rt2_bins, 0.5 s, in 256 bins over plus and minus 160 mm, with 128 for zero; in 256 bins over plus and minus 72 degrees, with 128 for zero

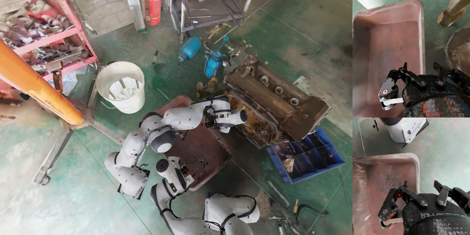R 72 -2 161, -2 -29 -96, -81 57 -15, 88. L 512 -87 155, 13 43 -89, 80 -57 -16, 88. Camera -4 0 1355, 36 12 -93, 31 -95 0

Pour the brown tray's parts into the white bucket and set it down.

0 128 128 128 128 128 128 0 129 128 128 128 128 128 1
